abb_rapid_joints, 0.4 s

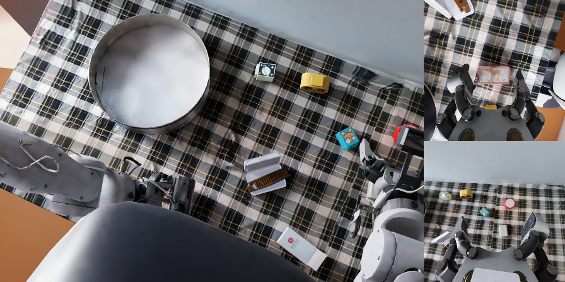R joints -90 -80 93 -126 -78 -2 63, 456 -249 182, 81 9 -58, 12 -99 0, 121. L joints 17 -35 38 -120 44 13 -8, 204 78 26, 19 -64 -74, -96 -28 0, 88. Camera 193 -1 999, 17 8 -98, 42 -91 0
T_ROB_R: MoveAbsJ [-89.9,-79.7,93.2,-126.2,-77.9,-2.0,62.7], vmax, fine, tool0;
T_ROB_R: g_MoveTo 120.6;
T_ROB_L: MoveAbsJ [17.4,-35.4,38.5,-120.1,44.2,13.1,-8.0], vmax, fine, tool0;
T_ROB_L: g_MoveTo 87.8;

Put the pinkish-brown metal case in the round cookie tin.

T_ROB_L: MoveAbsJ [11.4,-47.3,34.6,-122.6,33.5,18.2,-36.7], vmax, fine, tool0;
T_ROB_L: g_MoveTo 82.9;
